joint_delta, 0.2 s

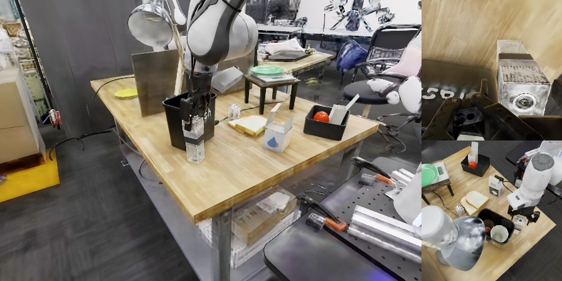R joints 28 20 -6 -127 8 157 -13, 551 220 134, 13 7 -99, -45 89 0, 76. Camera -19 564 447, 71 -50 -49, -59 -81 -2

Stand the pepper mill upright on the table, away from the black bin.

R497519504506504515496499
